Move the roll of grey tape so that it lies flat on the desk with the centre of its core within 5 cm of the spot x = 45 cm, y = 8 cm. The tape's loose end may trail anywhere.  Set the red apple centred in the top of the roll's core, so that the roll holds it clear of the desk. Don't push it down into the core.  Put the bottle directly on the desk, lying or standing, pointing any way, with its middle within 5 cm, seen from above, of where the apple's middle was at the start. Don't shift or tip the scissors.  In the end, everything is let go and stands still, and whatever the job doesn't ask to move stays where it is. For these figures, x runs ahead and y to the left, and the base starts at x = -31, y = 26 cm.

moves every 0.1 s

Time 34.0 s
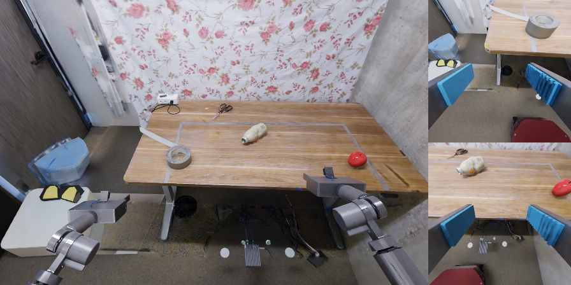C545 R601666365505565576600498496075e601630244 L407682354500565576600499501074e402633232 E500545

B502496493
R495501499 L501498502 B505491488
R495501499 L501498501 B507487485
R497501500 L501498501 B508484482
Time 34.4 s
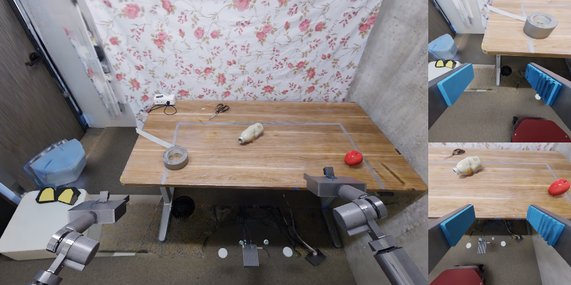C545 R601666365505565576600497496075e601630244 L406682354500566575600499501074e402633232 E500545

R497501500 L501498501 B509484481
R497501500 L501498501 B509484481
B509484481
B509484482
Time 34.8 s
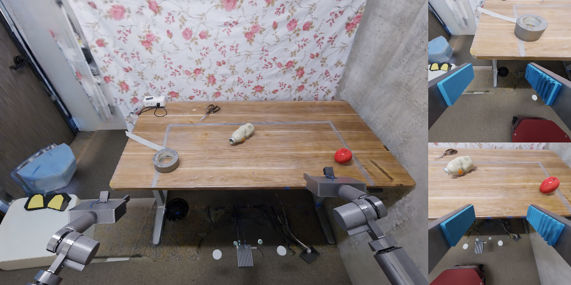C545 R601666365505565576600498496075e601630244 L407682354500566575600499501074e402633232 E500545

B509484482
B509484482
B508484481
B508484481
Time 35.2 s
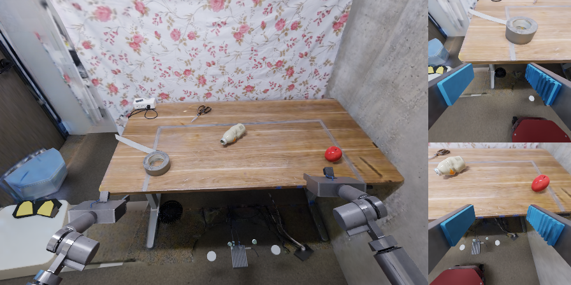C545 R601666365505565576600498496075e601630244 L407682354500566576600499501074e402633232 E500545

B508483481
B509484481
B509483481
B509484481
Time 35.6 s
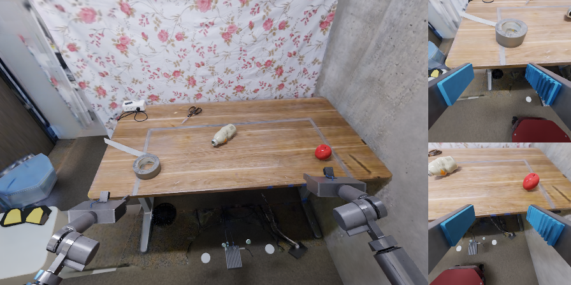C545 R601666365505565576600498496075e601630244 L407682354500566576600499501074e402633232 E500545

B509484481
B509484482
B509484482
B509484481
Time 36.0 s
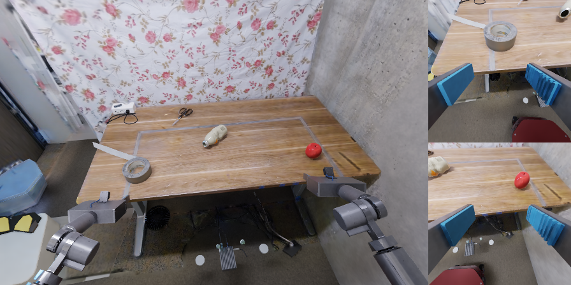C545 R601666365505565576600498496075e601630244 L407682354500566576600499501074e402633232 E500545

B509484481
B509484481
B509484481
B509484481
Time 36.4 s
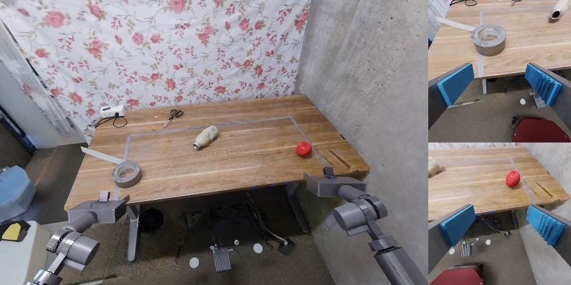C545 R601666365505565576600498496075e601630244 L407682354500566576600499501074e402633232 E500545

B509484482
B509484482
B509484482
B509484481
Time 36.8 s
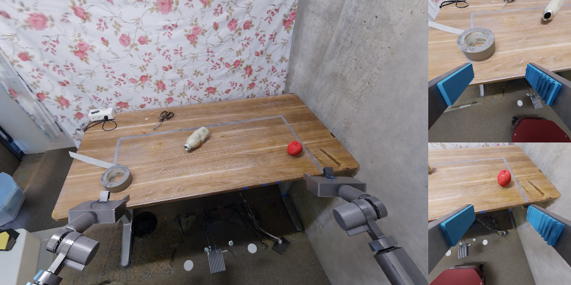C545 R601666365505565576600498496075e601630244 L407682354500566576600499501074e402633232 E500545

B509484481
B509484481
B509484481
B509484481
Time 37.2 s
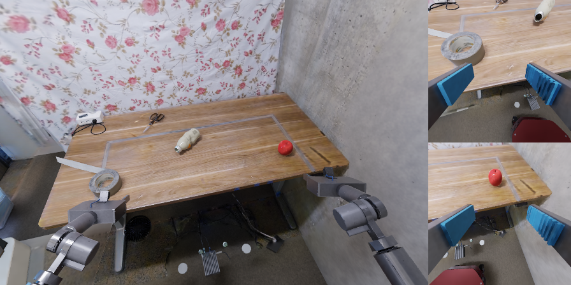C545 R601666365505565576600498496075e601630244 L407682354500566576600499501074e402633232 E500545

B508484481
B508484482
B509484481
B509484481
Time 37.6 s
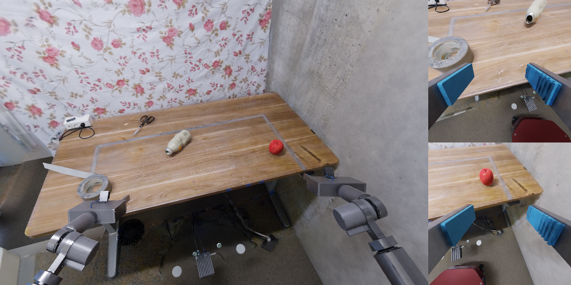C545 R601666365505565576600498496075e601630244 L407682354500566576600499501074e402633232 E500545

B509484481
B509484481
B509484482
B509484481
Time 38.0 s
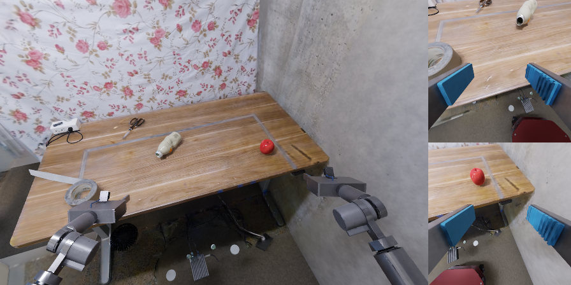C545 R601666365505565576600498496075e601630244 L407682354500566576600499501074e402633232 E500545

B509484481
B509484481
B509484481
B509484481
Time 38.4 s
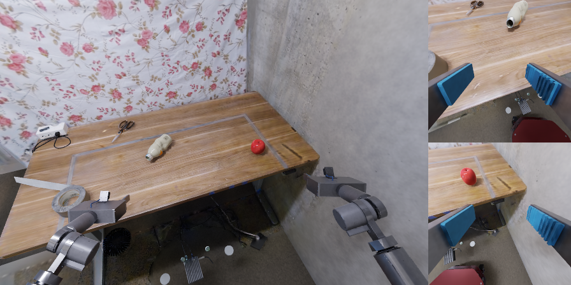C545 R601666365505565576600498496075e601630244 L407682354500566576600499501074e402633232 E500545

B509484482
B509484482
B509484482
B509484481
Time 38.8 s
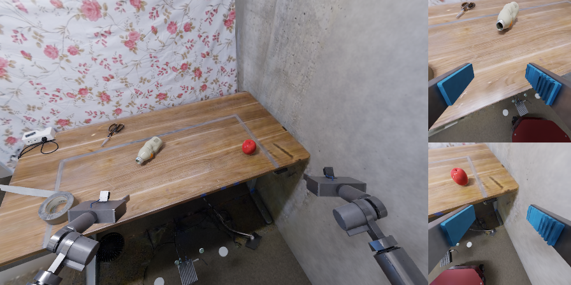C545 R601666365505565576600498496075e601630244 L407682354500566576600499501074e402633232 E500545

B509484481
B509484481
B509484481
B509484481
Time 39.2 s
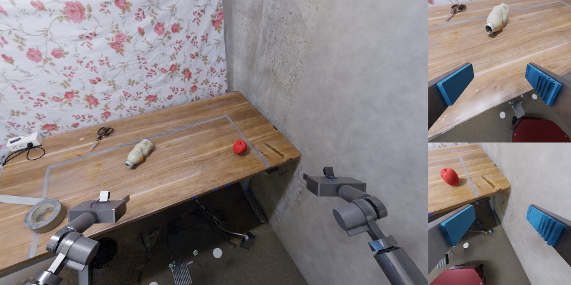C545 R601666365505565576600498496075e601630244 L407682354500566576600499501074e402633232 E500545

B509484481
B509484482
B509484482
B509484481
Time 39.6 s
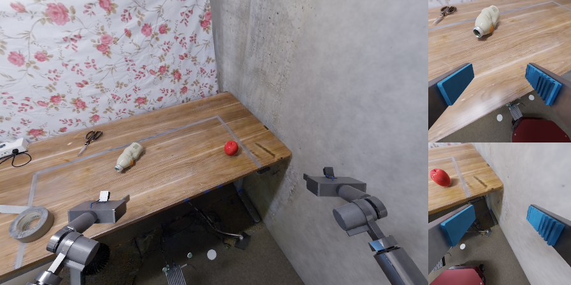C545 R601666365505565576600498496075e601630244 L407682354500566576600499501074e402633232 E500545

B509484481
B508484481
B508484481
B506489487
